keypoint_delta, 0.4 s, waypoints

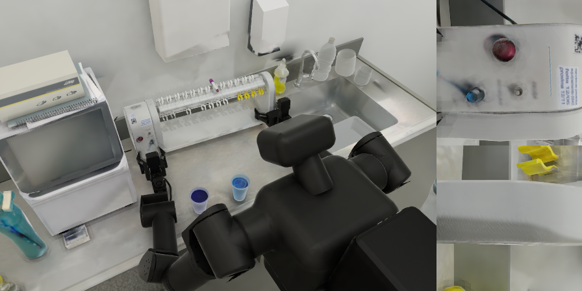R 208 1023 1200, -41 10 91, 91 0 42, 94. L -272 1024 922, -32 4 95, 95 0 32, 67. Camera 1100, 0 73 68, 100 0 0

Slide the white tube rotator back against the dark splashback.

R495491509508493507502492499 L500500500496500498504500502
